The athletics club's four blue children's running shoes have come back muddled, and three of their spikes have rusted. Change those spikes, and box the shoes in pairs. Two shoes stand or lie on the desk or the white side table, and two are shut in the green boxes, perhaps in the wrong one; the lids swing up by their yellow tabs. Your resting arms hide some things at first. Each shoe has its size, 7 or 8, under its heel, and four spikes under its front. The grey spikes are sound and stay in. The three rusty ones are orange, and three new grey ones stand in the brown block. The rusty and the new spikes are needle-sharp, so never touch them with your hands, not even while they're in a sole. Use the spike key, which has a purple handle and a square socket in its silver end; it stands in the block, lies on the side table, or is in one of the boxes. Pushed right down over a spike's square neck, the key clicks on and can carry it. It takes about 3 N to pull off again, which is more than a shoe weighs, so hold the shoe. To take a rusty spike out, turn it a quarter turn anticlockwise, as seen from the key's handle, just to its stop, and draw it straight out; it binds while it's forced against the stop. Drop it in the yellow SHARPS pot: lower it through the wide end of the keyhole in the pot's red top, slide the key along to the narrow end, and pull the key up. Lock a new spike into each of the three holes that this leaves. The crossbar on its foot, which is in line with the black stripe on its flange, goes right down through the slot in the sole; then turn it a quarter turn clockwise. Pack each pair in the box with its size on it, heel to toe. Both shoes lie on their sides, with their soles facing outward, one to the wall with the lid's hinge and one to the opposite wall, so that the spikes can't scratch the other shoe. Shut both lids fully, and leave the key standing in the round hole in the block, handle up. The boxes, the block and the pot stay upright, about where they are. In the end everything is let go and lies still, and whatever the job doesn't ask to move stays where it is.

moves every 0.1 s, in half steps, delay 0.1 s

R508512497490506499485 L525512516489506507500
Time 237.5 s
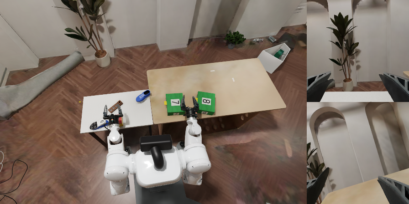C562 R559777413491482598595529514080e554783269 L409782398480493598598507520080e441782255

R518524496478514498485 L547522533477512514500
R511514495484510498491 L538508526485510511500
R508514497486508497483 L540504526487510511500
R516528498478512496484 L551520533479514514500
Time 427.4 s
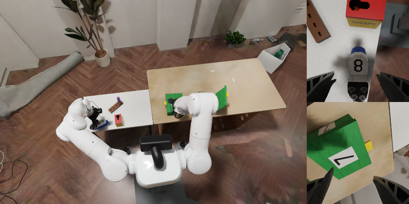C562 R532788403492583555409472529064e548661333 L383804372515599505529500404069e396685313

R480496498502494500500
R484498498
R490498499
R494500499
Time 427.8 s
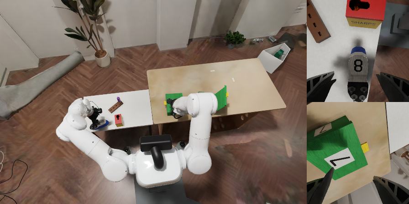C562 R529788402491582556408471526064e547661333 L383804372515599505529500404069e396685313

hold
hold
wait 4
L504524500502500498493
L510548499502500498493
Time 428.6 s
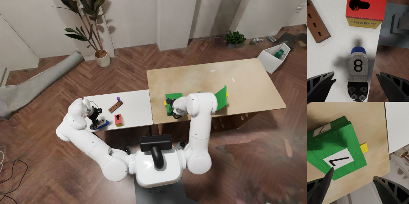C562 R529788402490582556408471526064e547661333 L383805373515599506529502404067e396687314

L511562495498500498495
L508560497
L504546498
L504534498
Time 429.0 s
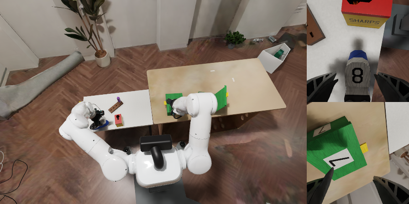C562 R529788402490582556408471526064e547661333 L385816372516598506529500404062e396691317

L502518502500500502460
L500508500500500502460
L500502500500500500460
L500502500500500500460
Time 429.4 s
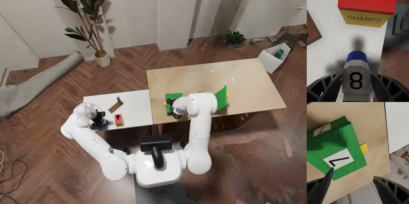C562 R529788402490582556408471526064e547661333 L385818373516599506529501404044e396693318

L500500500500500500460
L500500500500500500460
L500466500
L500430498
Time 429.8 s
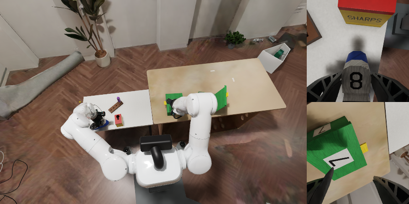C562 R529788402490582556408471526064e547661333 L385817372516599505529500404044e396692317

L497408506
L495406508
L495442506
L495476506
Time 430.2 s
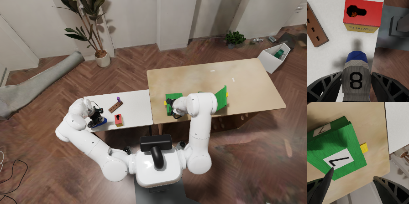C562 R529788402490582556408471526064e547661333 L386801373516598506529501404044e396684312

L498496500
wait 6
R473496487505494507500 L527492509498494496490
R446492477511488515500 L557484518497488490490
R435494466510484519500 L574480525497486486490
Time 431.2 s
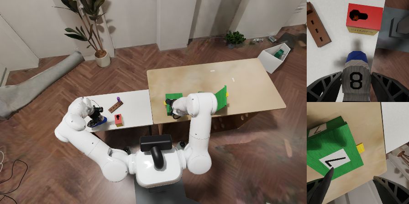C562 R523787401484579559408466521064e547661333 L390799374519598505534498406044e397682312

R437492466510484519500 L572482525495484485490
R437494464508486517500 L572484523495484487490
R435494464508486517500 L572484523495486487490
R435494466510486519500 L574486521493486485490
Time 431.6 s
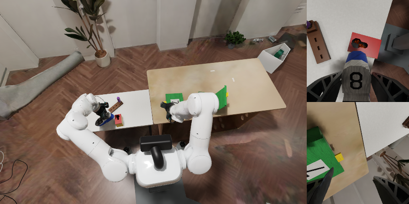C562 R510785395467571563412453508064e549663334 L404795378527596505545492411044e399681314

R437496464508486519500 L574488523493484485490
R437496464508484519500 L570488525493484487490
R435494466510484517500 L570486525491484487490
R435496464510486517500 L572488525491484485490
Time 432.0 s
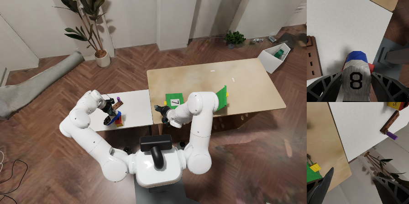C562 R499783390454562564418442496064e550666337 L417793382535594503553483417044e401681317

R433496461508486519500 L570488525493484485490
R462500474503492510500 L570490523491484485490
R489504489 L570490525491484487490
L572492525489484487490
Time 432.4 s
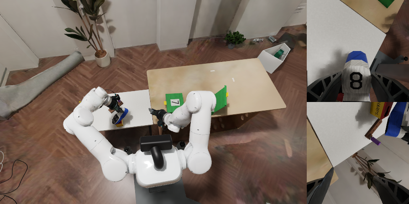C562 R489782385444554563425436487064e550671341 L433790387545589502561471426044e405683322

L572492525489484485490
L572492525489484485490
L568494525489484487490
L568494525487484487490
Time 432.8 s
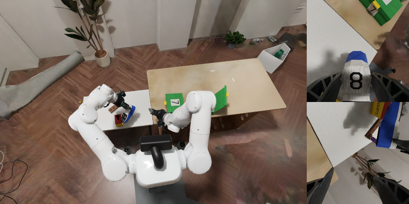C562 R489782385444554563425436487064e550671341 L447787392554584501566459437044e408685326

L570494525487484485490
L566496524487486487490
L566498522487486487490
L566498524487486487490
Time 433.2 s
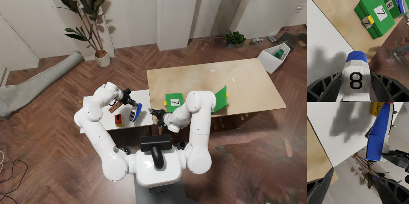C562 R489782385444554563424436487064e550671341 L459786396561580499567448447044e412689331

Re488496499 L558500520487486487490
Re486496497 L537502514493492491490
L529502511493494493490
L531500513493492493490
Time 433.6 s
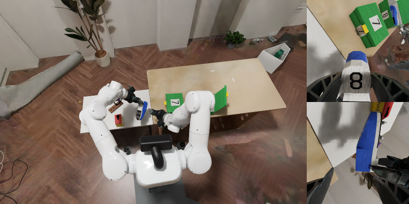C562 R488782384444554563425436487064e548670341 L469786399566575498567440457044e416692334

L531500513493494493490
L523500508494494495490
L521500508497494494490
L518500506496496496490e517502510
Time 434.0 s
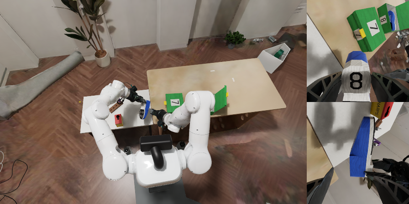C562 R489782385444554563424436487064e548670341 L474785401569572498566435463044e418694337

L516502506496498496490e521502510
L513500507496498498490
L513498509496496496490
L512502505
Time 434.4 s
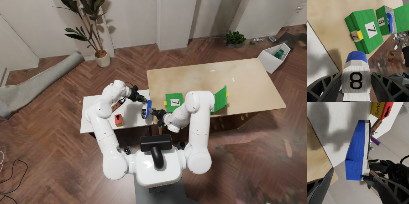C562 R489782385444554563424436487064e548670341 L477785402571571497566433466044e421695338

L508500503
Re490498499 L504498502
Re490498499
hold
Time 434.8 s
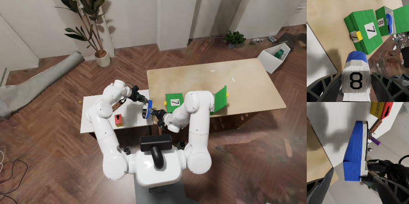C562 R489782385444554563424436487064e547670341 L477786402571570497565432466044e421696338

hold
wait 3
R489510515
R479518528500500502500
R479518526
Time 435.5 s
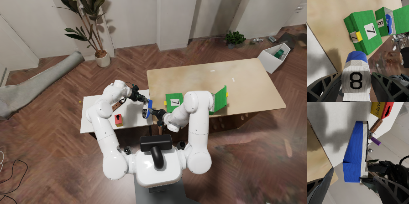C562 R487784387443553563425435487064e546671342 L478785403572570497565432466044e421696338

R482516520
R482516518
R484514517
R489510509
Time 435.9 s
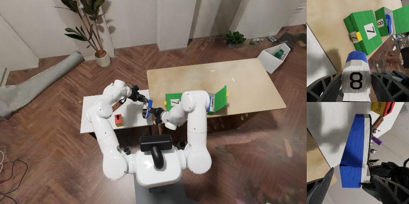C562 R484786391443553563425435487064e544675344 L478785403572570497565432466044e421696338

R491508507
R489508509
R489510511
R489510511
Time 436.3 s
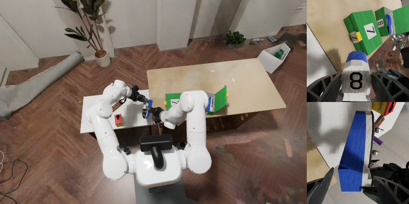C562 R482788393443553563425435487064e543676345 L478785403572570497565432466044e421696338

R491508509
R493504505500500500460
R496502502500500500460
R498502500500500502460
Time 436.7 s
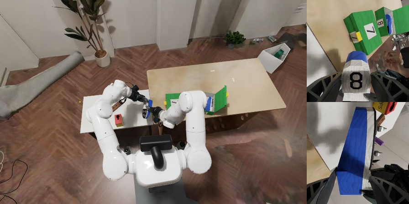C562 R481789394443553563425435487050e542678346 L478785403572570497565432466044e421696338

R498502500500500500460
R500502500500500500460
R500502500500500500460
hold
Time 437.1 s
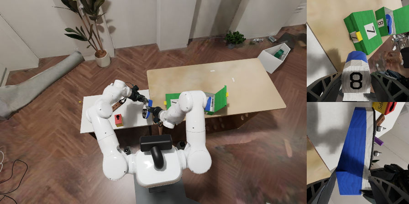C562 R481789394443553563425435487050e542678346 L478786403571570497565432466044e421696338

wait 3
L500500500500500500520
L500500500500500500520
L500498500500500500518
R498496502 L494500499
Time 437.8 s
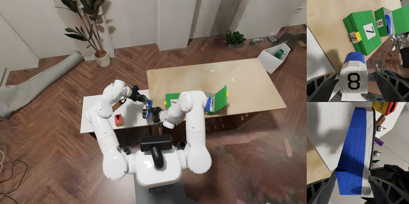C562 R481789393443553563425435487050e542678346 L478785403572569497565432466063e421695338

R498496502 L474480499
R500496502 L452460499
L457466504e497474490
L457466506e501474492
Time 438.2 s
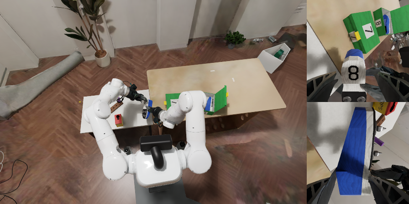C562 R481789394443553563425435487050e542678346 L473780402572569497564431466063e420693337

L449460503
L453464506
R529502509496502496490 L457468506502498502516
R557504516493502491490 L458466502500498502516
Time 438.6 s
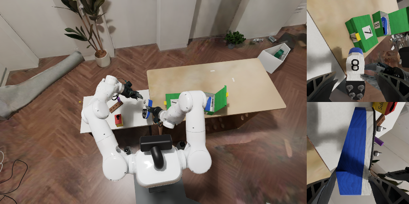C562 R482789394443554562425435488050e542677345 L465772403572569497564431466069e419689335

R576504523491504487490 L449458505502498502510e501480492
R555502517495504491490 L461470504e506484497
R555502517497504492490 L480490502
R563506516493502489490 L494502499
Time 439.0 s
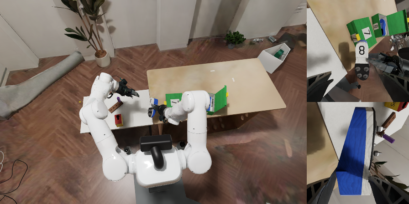C562 R494790397448561560420440492050e545673343 L458766403572569498565432466079e418686334

R578504526491504487490 L498504500
R556498522495504491490 L498506500
R556500522497504492490 L496504500
R563504518493502489490 L496504498
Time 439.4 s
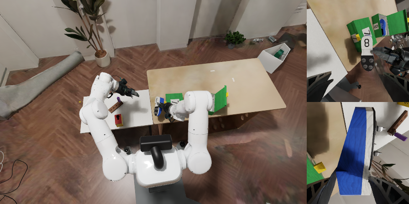C562 R506791400453568557416445497050e547670341 L458766404572570498565432466079e419686334

R578504526493504487490 L498504498e512498505
R554500521497502492490 Le514498505
R556502520495502491490
R564504520493502489490
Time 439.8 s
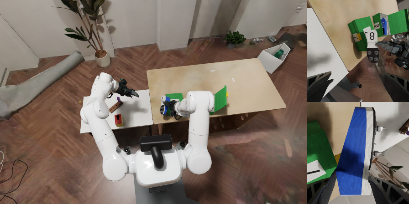C562 R517792403458573554413450500050e548669340 L458766403571570498566432466079e420686334

R578502528493506487490e496498500
R554502519495504491490e494500499
R555502517497502492490
R563506518493502489490
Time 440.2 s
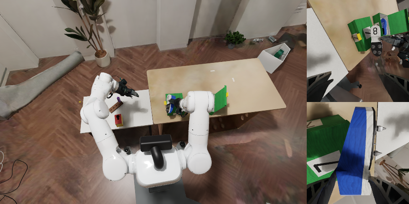C562 R530793407465578551410457504050e548669340 L458766403571570498565432466079e420685334

R576508521491504487490
R555504517495502491490
R557506516495502491490
R567508517493502489490
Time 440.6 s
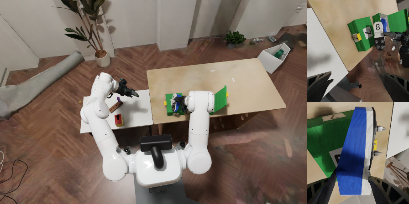C562 R542794410471583547407463507050e549670341 L458766403571570498565432466079e420685334

R578506522493504487490
R557506518495504489490
R555506515493502491490 Le510500505
R565508516491502489490 Le512500505
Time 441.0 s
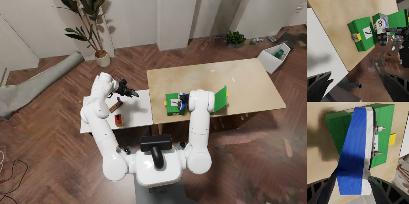C562 R553795413477587543405470510050e551672342 L458766403572569498565432466079e420685334

R580506522493504487490
R555506515495502491490
R557506516493502491490
R565508516491502489490
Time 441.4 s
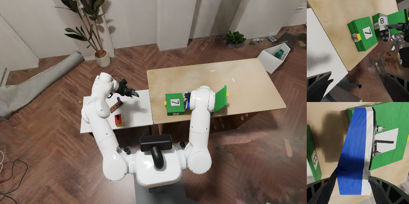C562 R565795417484591539404477513050e553676344 L458766403571570498565432466079e421685334

R580508522493504487490
R557508514495504489490
R557506514493502489490
R563508516491502489490
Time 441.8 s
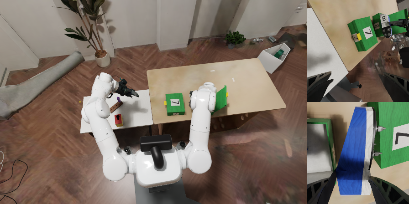C562 R576796420490593535403484516050e556680347 L458766403571570498565432466079e421685334

R576506521493504487490
R557508514495502491490
R549506511495502493490
R543506508495502493490
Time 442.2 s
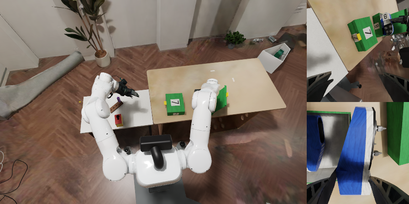C562 R588797423497595531402491518050e559685349 L458766403571570498565432466079e421685334

R541506510495500491490
R533506507495500493490
R530504505
R526504504498502496490
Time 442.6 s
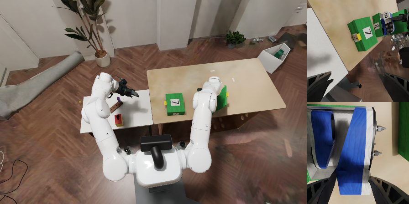C562 R595798425500596528402495519050e561690350 L458766403571570498565432466079e421685334

R522504502
R518504504498500496490
R518504502
R518504502496500498490
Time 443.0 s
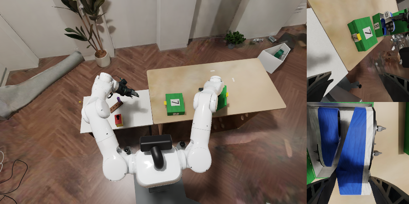C562 R598798426503596527402497519050e562692351 L458766403571570498565432466079e421685334

R516502500
R510502501
R506502499
R504504498
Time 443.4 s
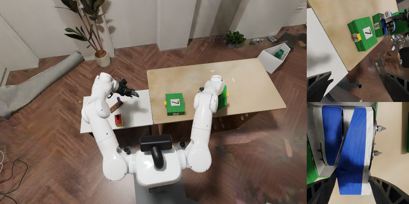C562 R600798427503596526402498519050e563694351 L458766403571570498565432466079e421685334

R504502498
R504502496
R504502496
R502502498
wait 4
R502526500502502504490
R502554500503502510490
R502568496501500508490
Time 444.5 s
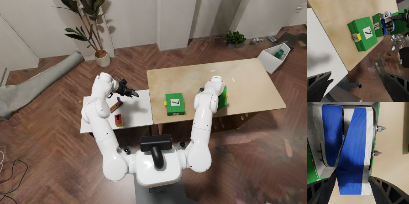C562 R600803426501596527402495520050e564697352 L458766403571570498565432466079e421685334

R500566498
R496556502
R498552502
R500538502
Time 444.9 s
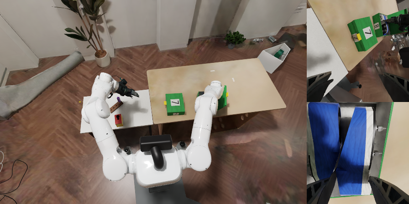C562 R601815426500596527402494519050e567705353 L458766403571570498565432466079e421685334

R498528502
R498512504502500500514
R498502504502500500506
R498498502
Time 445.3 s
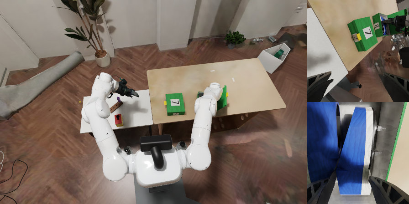C562 R601818426500596527402494519057e567709353 L458766403571570498565432466079e421685334

R498498498
R499480494
R499464492
R499446494
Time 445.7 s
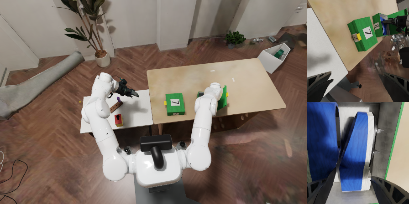C562 R601815425500596527402494520056e567705352 L458766403571570498565432466079e421685334

R497438494
R496428496
R496424496
R498452500
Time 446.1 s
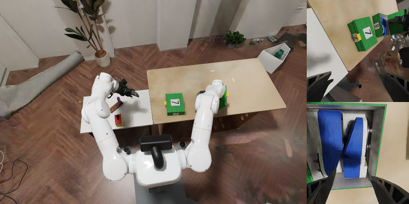C562 R601804424500596527402494520056e566696351 L458766403571570498565432466079e421685334

R498482502
R496500498
R496500498
hold
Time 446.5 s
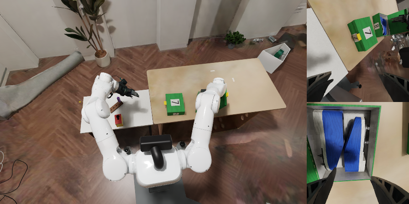C562 R601800424500596528402494520056e565692350 L458766403571570498565432466079e421685334

hold
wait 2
R510490497496516502500
R521480494494530501500
R526470499496536498500
